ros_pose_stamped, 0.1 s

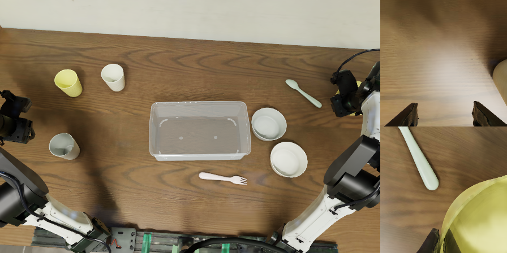R 460 -467 108, 39 -6 -92, 36 -91 21, 6. L 278 511 120, 16 4 -99, -7 -100 -5, 47. Camera 23 6 907, 37 1 -93, 6 -100 2
right_pose: {position: {x: 0.4600, y: -0.4668, z: 0.1081}, orientation: {x: 0.958, y: 0.201, z: 0.191, w: 0.071}}
right_gripper: {position: 0.0058}
left_pose: {position: {x: 0.2785, y: 0.5114, z: 0.1200}, orientation: {x: -0.996, y: 0.035, z: -0.079, w: 0.024}}
left_gripper: {position: 0.0470}

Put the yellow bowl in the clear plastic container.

right_pose: {position: {x: 0.4389, y: -0.3985, z: 0.1527}, orientation: {x: 0.964, y: 0.178, z: 0.183, w: 0.075}}
right_gripper: {position: 0.0000}
left_pose: {position: {x: 0.2784, y: 0.5115, z: 0.1202}, orientation: {x: -0.996, y: 0.034, z: -0.079, w: 0.024}}
left_gripper: {position: 0.0462}
